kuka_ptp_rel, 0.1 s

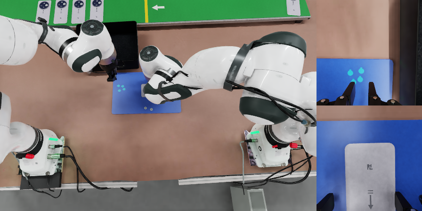R joints 88 35 -25 -117 17 145 142, 267 -23 8, 2 -10 -99, -100 -1 -2, 90. L joints -86 3 36 -147 -1 150 -138, 298 185 104, 0 0 -100, 100 -1 0, 23. Camera -158 -8 1029, 31 -1 -95, -4 -100 0

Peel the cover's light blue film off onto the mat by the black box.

R: PTP_REL {A1 -1.33, A2 -0.87, A3 1.33, A4 -1.62, A5 1.83, A6 2.19, A7 -2.09}
L: PTP_REL {A1 -0.05, A2 0.05, A3 -0.08, A4 -0.15, A5 -0.05, A6 0.19, A7 -0.08}
L: GRIP(22.7)
